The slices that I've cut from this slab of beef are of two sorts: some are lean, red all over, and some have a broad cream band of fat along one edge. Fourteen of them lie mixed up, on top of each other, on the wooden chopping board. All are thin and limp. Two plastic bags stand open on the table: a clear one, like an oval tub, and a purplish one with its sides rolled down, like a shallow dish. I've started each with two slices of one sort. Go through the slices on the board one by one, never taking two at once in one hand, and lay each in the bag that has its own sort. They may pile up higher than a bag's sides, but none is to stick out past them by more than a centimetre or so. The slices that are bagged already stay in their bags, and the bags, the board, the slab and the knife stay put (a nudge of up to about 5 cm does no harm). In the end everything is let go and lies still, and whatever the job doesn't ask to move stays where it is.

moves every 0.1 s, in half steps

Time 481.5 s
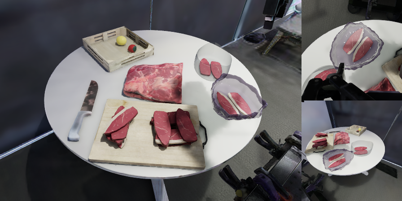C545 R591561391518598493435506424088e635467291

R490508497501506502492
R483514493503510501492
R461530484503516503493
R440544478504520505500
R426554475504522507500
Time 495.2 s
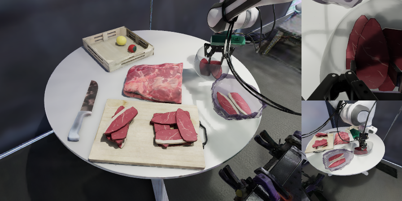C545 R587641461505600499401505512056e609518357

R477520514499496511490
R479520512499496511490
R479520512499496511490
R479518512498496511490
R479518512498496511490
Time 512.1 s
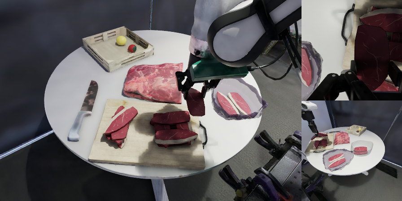C545 R541611371502600500401502485056e610474308

R537464582499502504490
R536476585498504505490
R534488586498504505490
R530494587498504505490
R526502588498504505490
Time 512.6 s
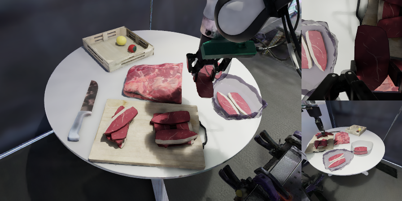C545 R551606386503600501400503491056e613474310

R525506591496502506490
R524508593496502506490
R523510596496504506490
R523508596496504506490
R521508597496504506490
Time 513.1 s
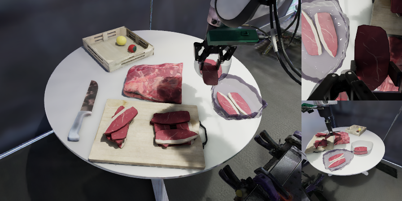C545 R559606402503600500400503496056e612476317

R521508597498504505490
R521510597498504505490
R521510597498502505490
R521510598496502508490
R522510600496502508490
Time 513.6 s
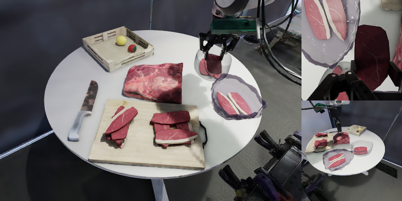C545 R566606419504600500400504501056e610481324

R524510600498504507490
R523512602498504507490
R522512600498504507490
R520512601498502507490
R521512603498502507490
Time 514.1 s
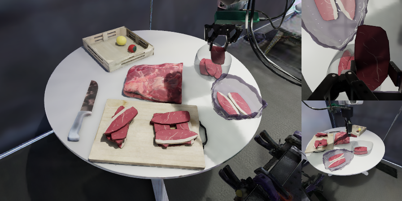C545 R574606435504600500400504507056e610487333

R521516603498502507490
R521518605499502509490
R521528605499502509490
R521536603499500509490
R519554597498498507490
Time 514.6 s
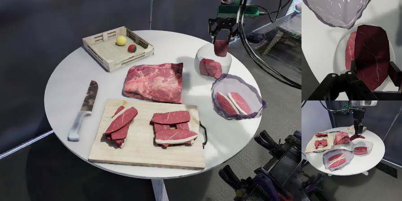C545 R581607449504600500401504511056e610494341

R514568590499498509490
R507586576499496509490
R500596561499496509490
R492604545499494509490
R486608534501494510490
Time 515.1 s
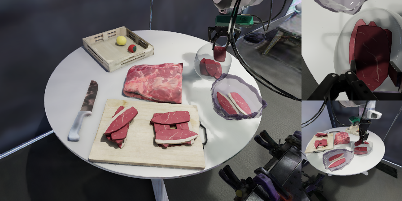C545 R586622459505600498401506512056e609507352

R483602529501494510490
R483592529504496511490
R483578529505496513490
R484554529506496513490
R484546527506496513490
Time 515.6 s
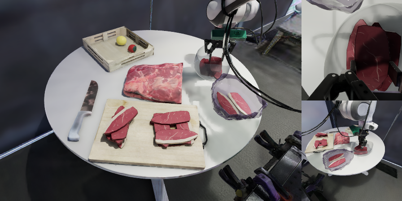C545 R586636460506600497401506511056e607516356

R485540524506496513490
R485538524505496513490
R484538522505496513490
R485536524506496513490
R484536522506496513490
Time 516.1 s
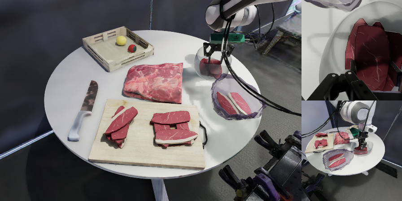C545 R586640460506600497401506511056e607519357

R486536522506496513490
R486536522505496513490
R486530520505496513490
R486524520505496513490
R486520520506496513490
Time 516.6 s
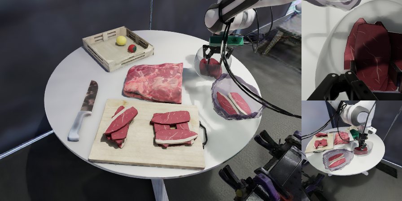C545 R586643460506600497401506511056e607521358

R486516520506496513490
R486516520505496513490
R491514516503498509490
R496510512502498506490
R496506508
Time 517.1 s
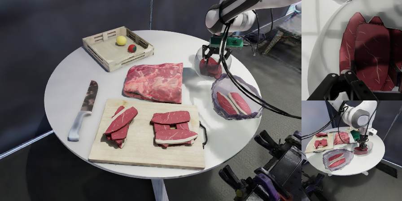C545 R585644462501600499401501510056e608522359

R497502503
hold
hold
hold
hold
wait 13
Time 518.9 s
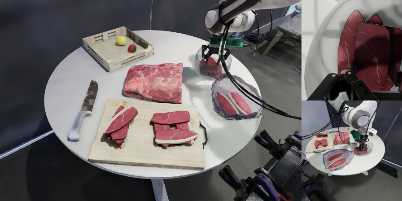C545 R584645463500600499400500509056e608523359

R501498497500500500524
R501498497500500500524
R501498497500500500524
R501498497500500500515
R501498497500500500506
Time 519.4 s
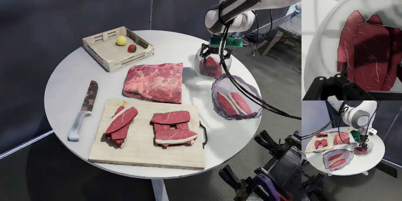C545 R584645463500600499400500509080e608523359

hold
hold
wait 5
R500486500
R500476500
R500448500
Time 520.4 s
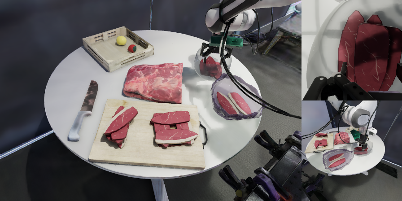C545 R584643463500600500400500510080e608521358

R499426498
R498410488
R497402480
R491406463
R487412451
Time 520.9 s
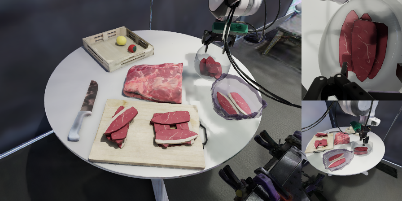C545 R582627463499600501400499509080e608512354

R479428433495494498500
R473440421494490496500
R471458409496480495500
R469472405498474494500
R471484404499464496500
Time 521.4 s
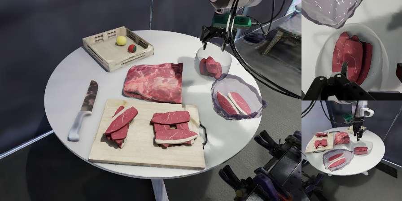C545 R576617451499600499400499502080e607500346

R469492409501458497500
R467496412503454497500
R466496414503452497500
R462494416504450499500
R461492418504450499500
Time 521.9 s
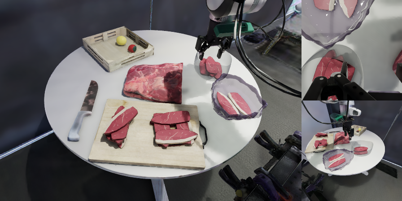C545 R567617431500600497404499473080e607491337

R462492420506450500500
R463492422506450500500
R463492422506450500500
R463490422506450498500
R461490425506450500500
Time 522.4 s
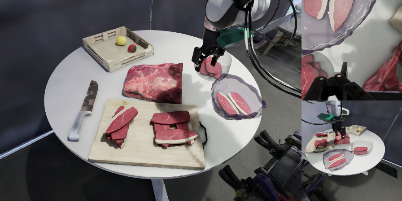C545 R559618413501600497416499445080e608485329

R460490427506450500500
R458490428506450500500
R459490430506452500500
R457490430506452500500
R457490430506450500500
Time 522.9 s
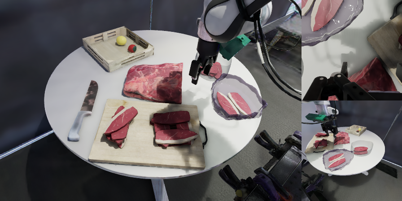C545 R551618396501600497436498423080e608481323

R455490431505450502500
R456490433505450502500
R454488433507450502500
R454488435507450502500
R452488434507452502500
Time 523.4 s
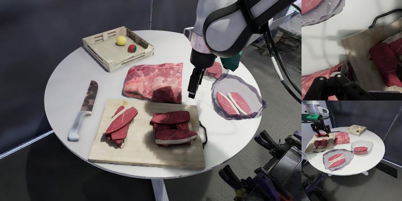C545 R543618379502600497462498408080e608478317

R450488435507452502500
R450490435507452502500
R448492435505450502500
R448496435505452502500
R447498438506456504500
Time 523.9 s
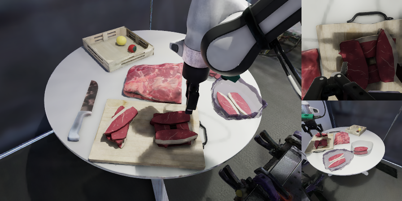C545 R535618362503600497490497401080e608476312

R460498463506470504500
R462502469506476504500
R464504476508480504500
R462506477506482504500
R465504485506486504500
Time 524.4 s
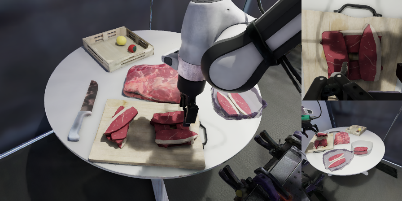C545 R531620352503600498503497400080e606476310

R466510493505490502500
R468514500505492502500
R468518505506494504500
R468520505504496505500
R468522505504498505500
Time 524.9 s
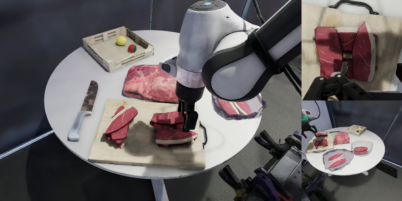C545 R531622349503600498508498400080e605477310

R468522505
R466520505
R466520505503498503500
R467514509
R469510513
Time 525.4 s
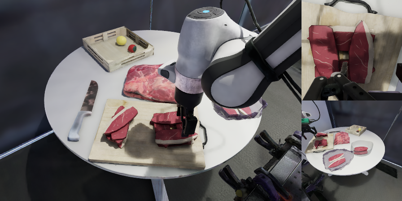C545 R530625347503600498510498401080e603478311

R467506516505502502500
R468504517506502504500
R468504517506502504500
R471504514
R478504510
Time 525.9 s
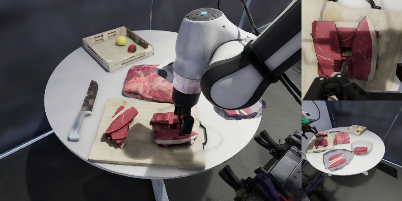C545 R528625348501600500509500400080e603478312

R486504507
R492502503
hold
hold
R504496499
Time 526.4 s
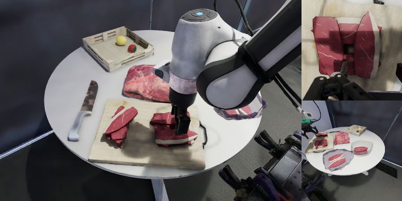C545 R526626349501600500509500400080e601479313

R504496499
R504496499
R504496499
R504496499
R504496499
R504496499
R504496501
R504496501
R504496501
R504496501
R504498499
R506498498
R506500498
R504500499
hold
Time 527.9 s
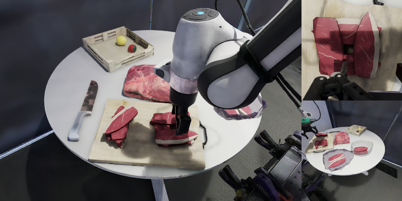C545 R526626349501600500509500400080e602479313

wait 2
R504522499498498501493
R506544500498498501493
R507558502498498501495
R503568503
R498566507
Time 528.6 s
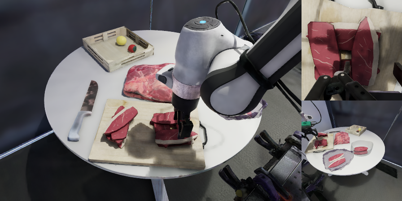C545 R528631348501600500510500400073e600480315

R494552508
R492546507
R490540508
R488538508
R488538508502498499500
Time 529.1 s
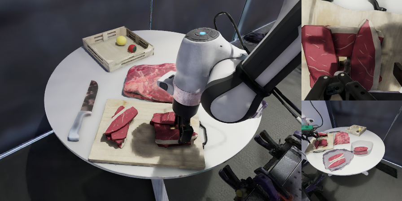C545 R529636348501600499510499401073e598483318

R486538509
R484538510
R484536510
R482530510
R484526510
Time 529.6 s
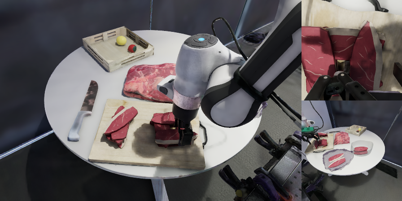C545 R530639348501600499511499401073e596485319

R483522512
R485520512
R485518512
R485518512
R486518509
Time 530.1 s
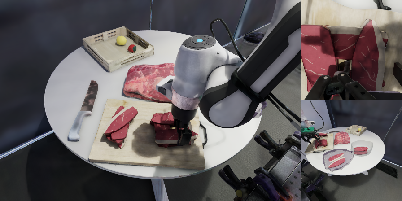C545 R529640349501600500511500401073e595486319

R489514506
R494508502
hold
hold
R502494499
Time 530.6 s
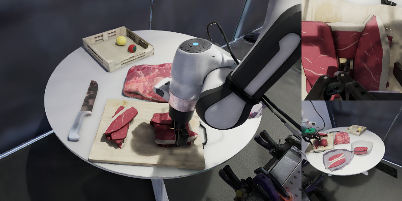C545 R527642349501600500511500401073e593487320

R502496499
R502496499
R502496499
R502496499
R502496499
R502496499
R502496499
R502496499
R502496499
R504496499
R504496499
R504498499
R506498498
R506500498
R506500498
R504500499
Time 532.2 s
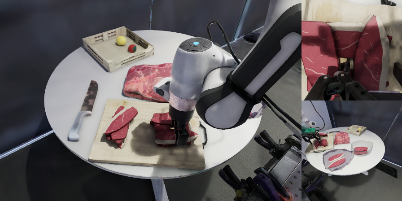C545 R528642349501600500511500401073e593487320

hold
hold
hold
R500500500500500500460
R500500500500500500460
R500500500500500500460
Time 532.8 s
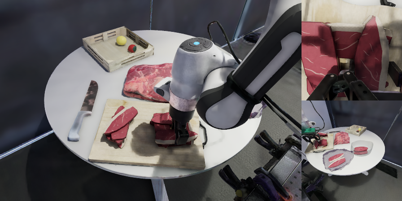C545 R528642349501600500511500401059e593487320

R500500500500500500468
R500500500500500500471
R500500500500500500471
R500500500500500500471
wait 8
R500488500
R500476500
R505448502
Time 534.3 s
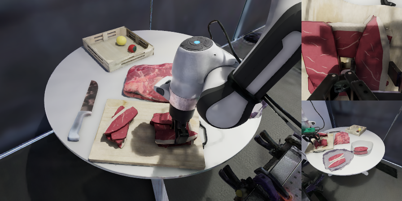C545 R527640350501600500511500401056e595486319

R510426505
R522410509497506499490
R532404514497510499490
R547412520496518499490
R559422524496524499490
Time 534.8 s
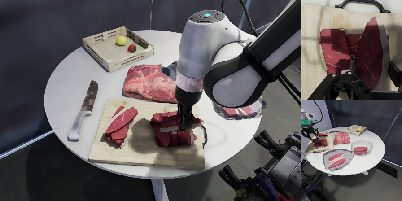C545 R530628354501600502504502400056e602479314

R569440527496534499490
R572454532496542499490
R576470535496548499490
R577480539496552499490
R575488540496554501490
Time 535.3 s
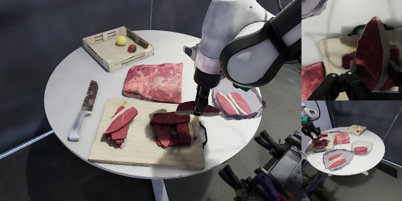C545 R546620364501600502475502403056e611474310

R573492540496556501490
R571492541496556501490
R567494542497556503490
R566494545497556503490
R566494545497556503490
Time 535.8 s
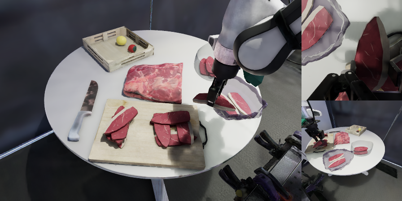C545 R561619374502600500443502418056e616473310

R565494547497556503490
R565494547499556503490
R565494547499556503490
R565494547499556503490
R565496547498556505490
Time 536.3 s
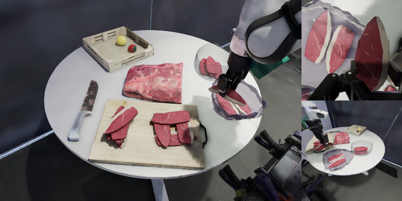C545 R576619384503600500418502443056e619473312

R565500547498556505490
R563508548498552505490
R560516551499548503490
R554532551499538503490
R549550551499530503490
